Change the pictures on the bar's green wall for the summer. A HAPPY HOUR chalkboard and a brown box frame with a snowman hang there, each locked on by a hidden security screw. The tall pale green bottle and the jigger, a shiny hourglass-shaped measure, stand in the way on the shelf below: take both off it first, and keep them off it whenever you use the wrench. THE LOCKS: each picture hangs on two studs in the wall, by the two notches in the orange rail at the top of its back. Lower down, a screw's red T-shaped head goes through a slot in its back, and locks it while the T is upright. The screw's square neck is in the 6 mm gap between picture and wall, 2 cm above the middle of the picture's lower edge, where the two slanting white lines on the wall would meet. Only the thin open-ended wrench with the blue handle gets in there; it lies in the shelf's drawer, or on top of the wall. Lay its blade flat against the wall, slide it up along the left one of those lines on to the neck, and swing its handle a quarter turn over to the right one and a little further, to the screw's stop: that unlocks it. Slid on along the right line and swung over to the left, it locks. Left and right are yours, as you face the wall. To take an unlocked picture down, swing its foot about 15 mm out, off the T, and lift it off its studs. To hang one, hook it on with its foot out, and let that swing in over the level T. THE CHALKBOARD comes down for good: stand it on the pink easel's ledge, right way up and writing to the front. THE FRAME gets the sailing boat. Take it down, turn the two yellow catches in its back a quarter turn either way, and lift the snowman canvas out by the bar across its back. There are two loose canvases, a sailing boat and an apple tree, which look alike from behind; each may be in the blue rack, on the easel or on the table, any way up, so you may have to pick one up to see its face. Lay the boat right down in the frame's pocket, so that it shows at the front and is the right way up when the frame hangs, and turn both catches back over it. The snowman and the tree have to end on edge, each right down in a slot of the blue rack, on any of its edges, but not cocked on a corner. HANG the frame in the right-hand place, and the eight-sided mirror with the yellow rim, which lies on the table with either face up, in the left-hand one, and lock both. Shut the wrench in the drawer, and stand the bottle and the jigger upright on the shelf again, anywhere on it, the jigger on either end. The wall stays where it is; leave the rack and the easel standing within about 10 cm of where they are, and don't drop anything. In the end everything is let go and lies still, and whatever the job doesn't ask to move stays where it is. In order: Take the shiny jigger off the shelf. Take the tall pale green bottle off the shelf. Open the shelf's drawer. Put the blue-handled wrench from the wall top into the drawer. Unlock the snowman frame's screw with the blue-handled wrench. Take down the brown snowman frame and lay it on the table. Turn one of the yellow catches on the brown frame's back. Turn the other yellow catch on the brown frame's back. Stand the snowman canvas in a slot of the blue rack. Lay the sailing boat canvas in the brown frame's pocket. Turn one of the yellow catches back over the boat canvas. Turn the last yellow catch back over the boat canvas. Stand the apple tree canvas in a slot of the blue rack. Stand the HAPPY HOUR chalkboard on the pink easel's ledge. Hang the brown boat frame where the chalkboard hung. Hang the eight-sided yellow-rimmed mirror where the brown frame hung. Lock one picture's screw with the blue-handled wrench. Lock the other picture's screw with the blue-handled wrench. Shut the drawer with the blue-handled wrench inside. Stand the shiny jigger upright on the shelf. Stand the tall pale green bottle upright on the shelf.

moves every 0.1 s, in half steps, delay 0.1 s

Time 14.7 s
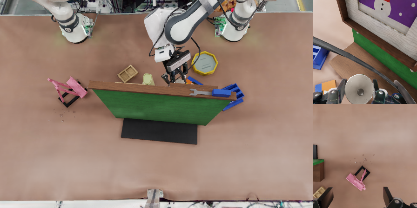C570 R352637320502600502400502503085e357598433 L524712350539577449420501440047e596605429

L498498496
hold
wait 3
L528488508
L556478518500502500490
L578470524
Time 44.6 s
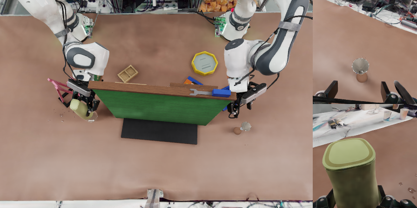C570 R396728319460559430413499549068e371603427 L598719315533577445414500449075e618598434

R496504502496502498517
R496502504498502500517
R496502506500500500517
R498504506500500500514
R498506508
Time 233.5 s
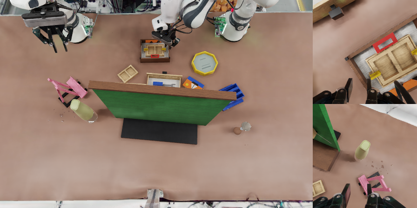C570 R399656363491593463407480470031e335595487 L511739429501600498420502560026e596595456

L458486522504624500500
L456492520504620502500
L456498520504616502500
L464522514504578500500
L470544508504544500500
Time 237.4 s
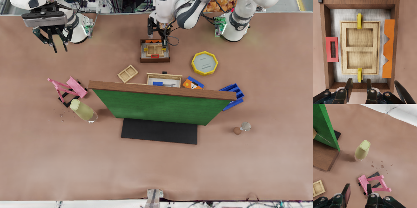C570 R399656363491593463407480470031e335595487 L506743435501600500499500600026e590598454

L488536494
L488538494
L486540492
L486544492
L488538490
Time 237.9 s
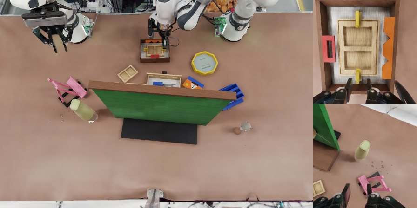C570 R399656363491593463407480470031e335595487 L506746435501600501499499600026e589598453

L488534490
L488528488
L486524488
L486522488
L486522488
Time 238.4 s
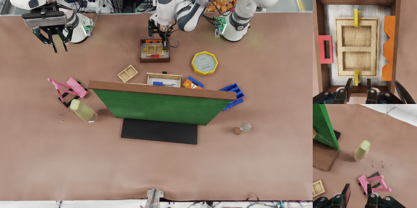C570 R399656363491593463407480470031e335595487 L506747436501600501499499600026e587599453

L488520488
L488516492
L488510496
L490502498
L494498500
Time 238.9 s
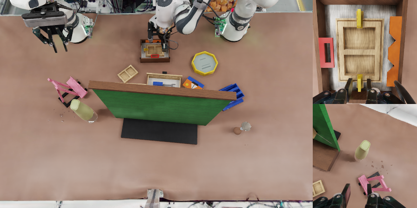C570 R399656363491593463407480470031e335595487 L505751434500600500499500600026e585601451

L500494500
L504494500
L506496500
L506496500
L506496500
L506496500
L506496500
L506496500
L506496500
L506496500
L506496500
L506496500
L504496500
L504496500
L504496500500500500474
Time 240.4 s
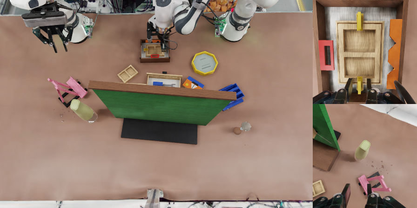C570 R399656363491593463407480470031e335595487 L504751434500600500499500600026e584601451

L504496500500500500474
L502498500500500500475
L502500500500500502491
L500500500500500502495
L500500500500500502495
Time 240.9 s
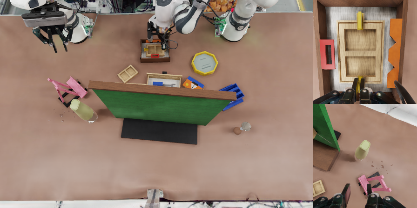C570 R399656363491593463407480470031e335595487 L505750434501600500499500600005e585601451

L498500500500500502495
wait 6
L496504500
L496508500
L498508498500484500495
L498508496500468500495
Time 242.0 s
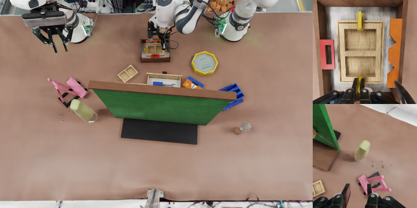C570 R399656363491593463407480470031e335595487 L505750434500600500499500600005e585601451

L498508496500454500495
L498508496500448500495
L498508498500444500495
L500508500502444500495
L500508502502444500495
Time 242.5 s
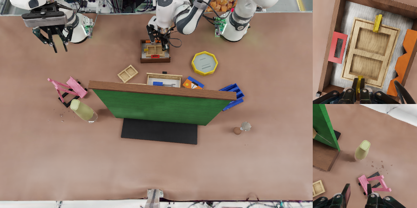C570 R399656363491593463407480470031e335595487 L505750433500600499467501594005e585601452

L500508502502442500495
L500508502502442500495
L502508502502442500495
L502508502502442500495
L502508502502442500495
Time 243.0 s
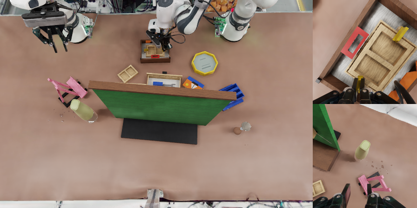C570 R399656363491593463407480470031e335595487 L506750432500600499439501579005e585601453

L502508504502442500495
L502508504502442500495
L502508504502442500495
L502508504502444500495
L502508504502444500495
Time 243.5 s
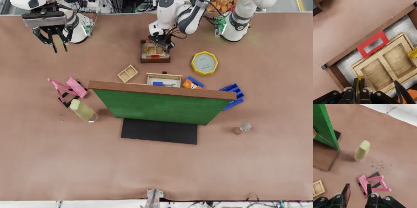C570 R399656363491593463407480470031e335595487 L506750431500600499415501552005e585600454

L502508504502442500495
L502508506502442500495
L502508506502442500495
L502508506502442500495
L502508506502442500495
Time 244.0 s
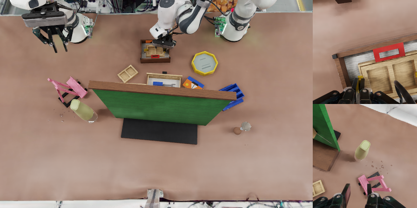C570 R399656363491593463407480470031e335595487 L507750431500600499401500515005e585600455

L502508506502460500495
L500508506502476500495
L500506506502488500495
L498502506502494500495
L498502506
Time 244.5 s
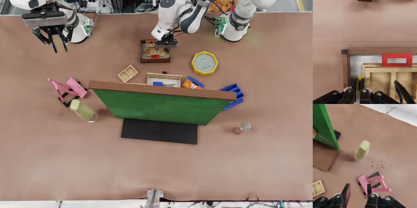C570 R399656363491593463407480470031e335595487 L507750431500600499400500500005e585600456

L498502506
L498502508
L498502508
L498502508
L498502508
L500502506
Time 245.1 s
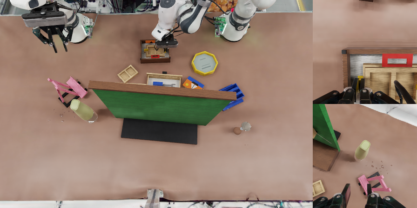C570 R399656363491593463407480470031e335595487 L507750431500600500400500498005e585600456

hold
hold
hold
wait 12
L502502500500500500514
L502502500500498500508
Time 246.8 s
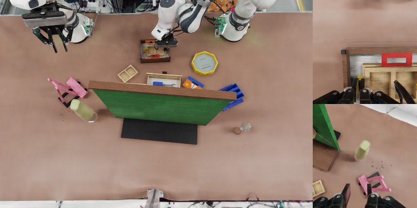C570 R399656363491593463407480470031e335595487 L507750432500600500400500498005e585600457

L500502500500498500508
hold
L496500500
L496500500
L496500500
L496500500
L496500500
L496500500
L496500500
L496500500
L496500500
L496484500
L496468500
L486452500500516500500
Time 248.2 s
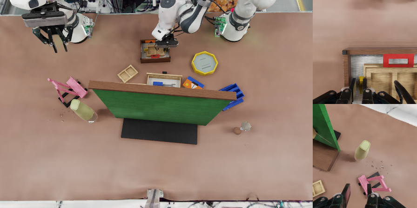C570 R399656363491593463407480470031e335595487 L508750432500600500400500497013e585600457

L478438502500532500500
L462436504500562498500
L448440504500586498500
L436454502500602498500
L430466498498612498500
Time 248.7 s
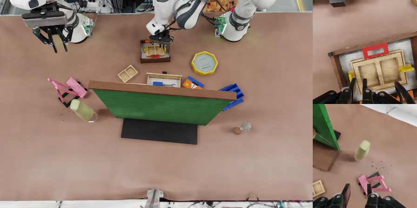C570 R399656363491593463407480470031e335595487 L501742433499600500404499526013e587599457

L426476494498616496515
L422488490496620496515
L418496488496620494514
L416502487496618494500
L420510486496610494500
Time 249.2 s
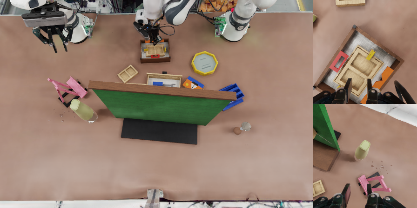C570 R399656363491593463407480470031e335595487 L488735435498600501446498584028e583601456

L424514486496604496500e438542478
L448534484496572496500e444540482
L468548484496544496500
L486544486496522494500
L490530488494514496500
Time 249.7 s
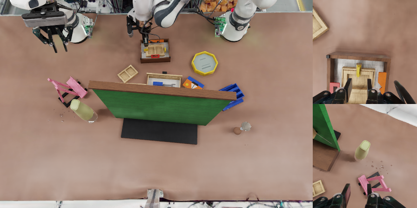C570 R399656363491593463407480470031e335595487 L478739435499600503491497600028e576606453

L490516486494510498500
L490506486494508498500
L492504486494508498500
L492504486494508498500
L494506488496506498500
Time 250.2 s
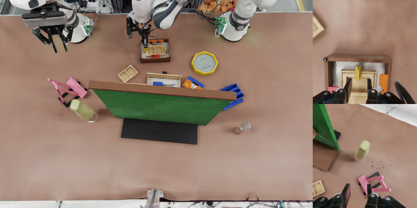C570 R399656363491593463407480470031e335595487 L477741434499600501494499600028e574608452

L496506492
L500506494
L502504498
hold
hold
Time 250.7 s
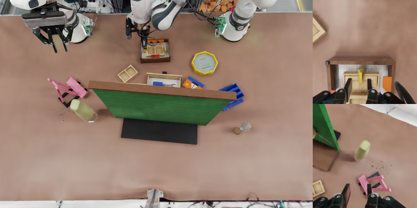C570 R399656363491593463407480470031e335595487 L476742433500600500496500600028e573608452

L502496500
L502496500
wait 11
L504506500
L504514500
L504522502
L504530502
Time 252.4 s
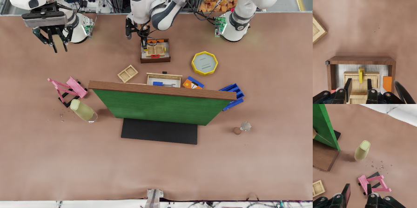C570 R399656363491593463407480470031e335595487 L477742433500600500496500600028e572609452

L504534502
L500538502
L496534500
L494534500
L492534500
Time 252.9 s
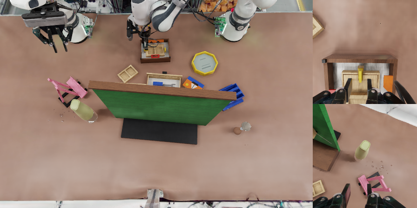C570 R399656363491593463407480470031e335595487 L478745433502600501496499600028e572609452

L492534500
L492536500
L492530500
L492526500
L492520498
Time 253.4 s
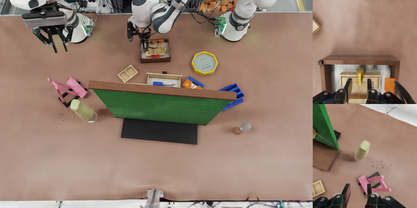C570 R399656363491593463407480470031e335595487 L478748433502600501495499600028e570611451

L492518498
L492516498
L492516500
L494516500
L496512500
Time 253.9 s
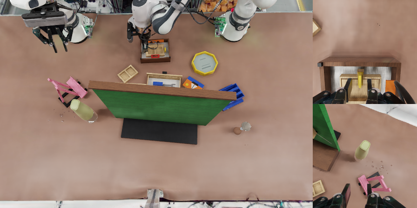C570 R399656363491593463407480470031e335595487 L477749433501600501496499600028e570611451

L498506500
hold
hold
L500496500
L500496500
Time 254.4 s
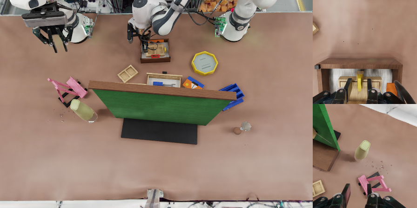C570 R399656363491593463407480470031e335595487 L477751433500600500496500600028e569612451

L500496500
L500496500
L500496500
L500496500
L500496500
hold
L500496500
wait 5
L502498500500500500472
L502498500500500500472
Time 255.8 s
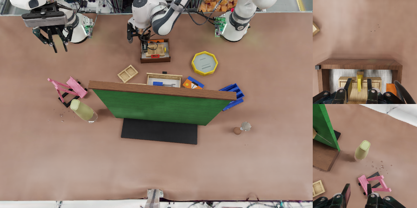C570 R399656363491593463407480470031e335595487 L477750433500600500495500600027e569612451

L502500500500500500474
L504500500500500500490
L504500500500500500495
L504500500500500500495
L504500500500500500495
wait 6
L502504502
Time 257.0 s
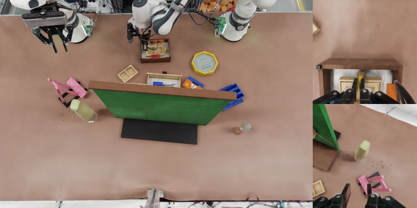C570 R399656363491593463407480470031e335595487 L477750433500600500495500600005e569612451

L500508500
L500508500500518500495
L498508498500534500495
L498508496500548500495
L498508496502554500495
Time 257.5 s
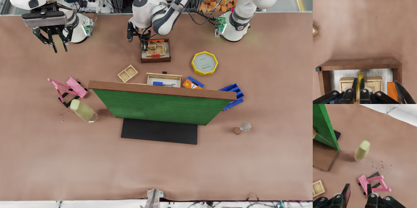C570 R399656363491593463407480470031e335595487 L477750433500600499504501600005e569612451

L498508496502558500495
L498510496504558500495
L496510496504558500495
L494510496504558500495
L492508496504560500495
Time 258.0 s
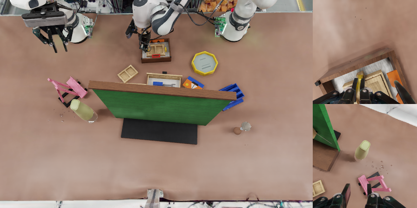C570 R399656363491593463407480470031e335595487 L478750432500600498541501591005e570612449

L492510496504560500495
L490510496504558500495
L488510498504558500495
L486510498504558500495
L484510498506558500495
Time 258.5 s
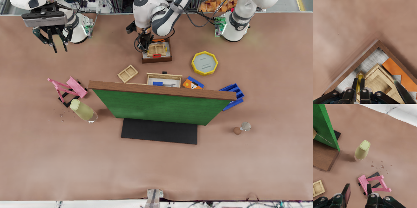C570 R399656363491593463407480470031e335595487 L478750431500600498568502573005e571612447

L484510500506558498495
L482510498506558498495
L482510500506558498495
L480510500506558500495
L478512498506558500495
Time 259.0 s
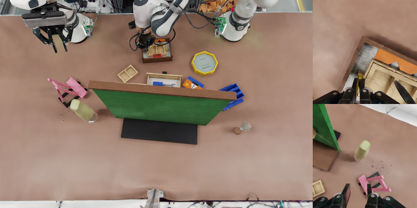C570 R399656363491593463407480470031e335595487 L478750431500600498591501541005e571612445

L476512498506558500495
L476512498506558498495
L476512498506558498495
L476512498506542498495
L476512498506524500495
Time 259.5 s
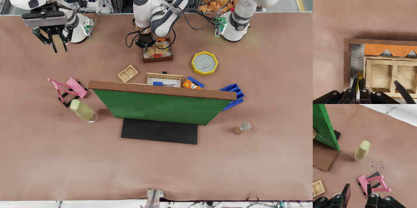C570 R399656363491593463407480470031e335595487 L478750431500600498600500508005e572612443

L476508498506512500495
L476506498506508500495
L476506498506506500495
L476506498506504500495
L476506498506504500495
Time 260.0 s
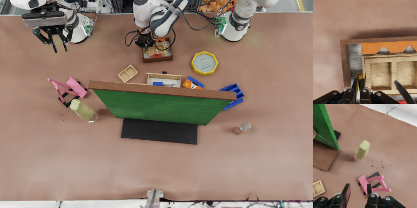C570 R399656363491593463407480470031e335595487 L478750431500600497600500504005e572612442

L476506498506504500495
L476506498506504500495
L476506496506502500495
L480504496
L486502498
L494502502
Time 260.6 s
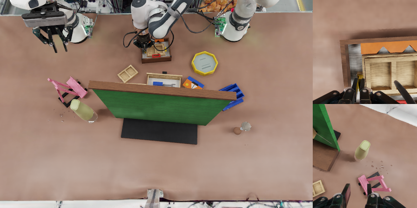C570 R399656363491593463407480470031e335595487 L475750430500600500600500503005e571614440

L500504504
L502502504
L504502504
L504502504
L504502504
L504502504
L504502504
L504502504
L504502504
L504502504
L504502504
L504502504
L504502504
L504502504
L504502504
L504502504500500500514
L504502504500500500508
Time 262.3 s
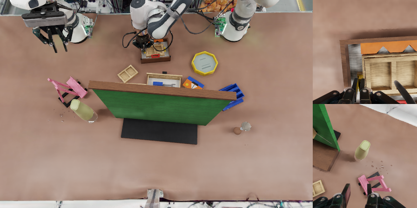C570 R399656363491593463407480470031e335595487 L474750430500600500600500503005e571615439

L504502504500500500508
hold
L494494494
L494492490
L494492490
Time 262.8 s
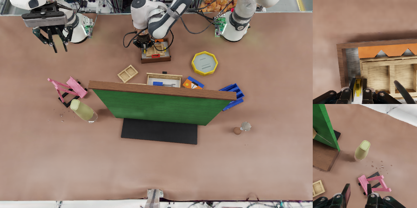C570 R399656363491593463407480470031e335595487 L475751432500600501600500502013e571615440

L496494490
L496494492
L496494492
L498494496
L500496498
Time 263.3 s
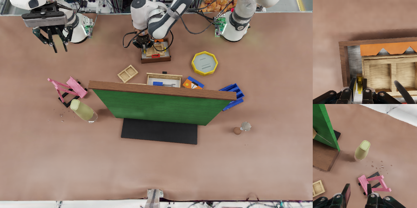C570 R399656363491593463407480470031e335595487 L475751431500600500600500502013e571615440

hold
R520518516 L504488500
R538534532504502500500 L504478500
R556552546506504498500 L504468500
R550550542506504498500 L506468502
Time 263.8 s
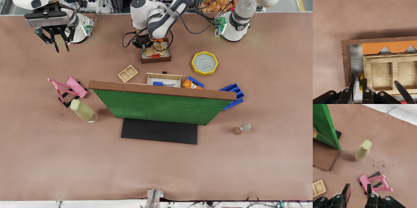C570 R402658365491593464406480471031e336595486 L474750430499600500600501502013e571614440

R552554546506504498500 L516462502502498498500
R554556546508504496500 L524458504502496498500
R562560552508504494500 L532454504502494498500
R552550542506502496500 L534462506504496498500
R554552542504504494500 L550460504504492498500
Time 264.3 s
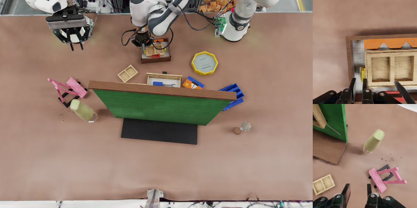C570 R412666373490595469406481473031e338594484 L474744429499600499600501505013e574611441

R558554544506504494500 L566456502504488498500
R564562550506504494500 L578452498502486498500
R552552540504502494500 L570458500502488498500
R554554542504504494500 L576456500502486498500
R556556544506504494500 L582454500502482498500
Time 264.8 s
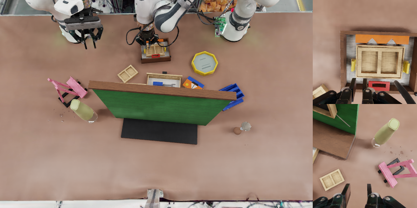C570 R422675381491596473405483475031e342593482 L482736426499600499599501513013e582605445

R564560550508504494500 L592452497502480498500
R554552540506504494500 L580460498500484498500
R554554540506504494500 L582458498500484498500
R556556542506504494500 L584456497500482498500
R562560550506504492500 L590454495502480498500
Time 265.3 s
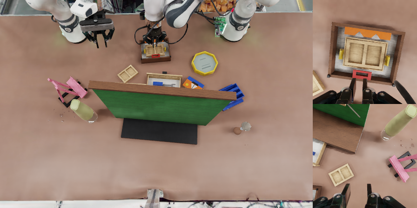C570 R431683388491597477404486476031e346592479 L493730424499600500597501523013e590599450

R552552542506504494500 L578462498500484498500
R554552542506504494500 L580458496500484498500
R556554544506506494500 L582458496500482500500
R562558548508506494500 L588454493500480500500
R552550540506504494500 L578460494500486500500
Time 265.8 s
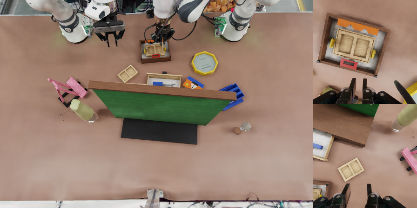C570 R441691396492598480403488479031e352591475 L504723422499600501594501535013e600594457

R554550540506504494500 L580458492498486500500
R558550540506506494500 L584456489500484500500
R566554546508506494500 L590454487500482500500
R556544538506504494500 L576462490500486500500
R562546538508504494500 L576460490500486500500
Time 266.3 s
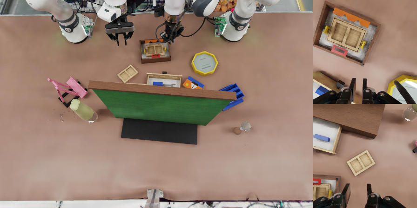C570 R452701406493599484402490481031e359590471 L517715418499600500588501548013e611591466

R564548538508506494500 L578458492500486500500
R572552544508506494500 L586454489500484500500
R560544536508506494500 L572462492500486502500e566500548
R562546538508506494500 L576460494500486502500e570504550
R566546540508506494500 L576458496500484502500
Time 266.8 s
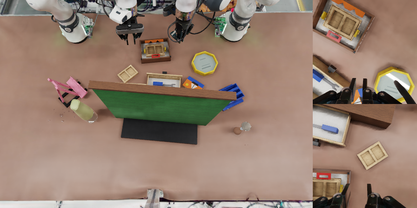C570 R460709412494599488402492483031e366591467 L528708415500600500583500556013e619590474

R572550544508506494500 L580454498500482502500
R560542538508504494500 L564462504500486502500
R562546540508506494500 L566460504500484502500
R564546540508506494500 L570460502500482502500
R572550546510506494500 L580456498500478502500
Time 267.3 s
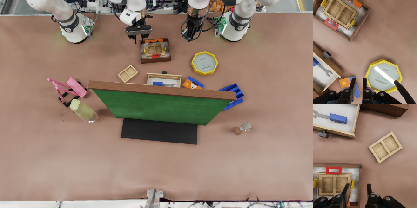C570 R471717420496600492401495486031e376593462 L540701412500600500577500564013e629592481

R562542538508506494500 L568464496500482502500
R564544538508506494500 L570462494498482502500e556520548
R566546540508506494500 L574462494498480502500e556522548
R568548544510506494500 L578460492498480500500
R560542538508506494500 L570466492498484500500
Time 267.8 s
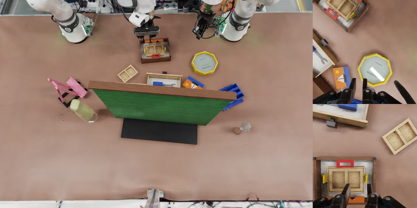C570 R482725428497600496401497488031e385596457 L551693410498600502568500573013e637594488

R550544528506504494500 L566468490496486498500
R538544518506504496500 L562472490494486498500
R528542512504502496500 L558476490494488496500
R522538508 L552480490494490496500
R520530506 L546484492494492496500
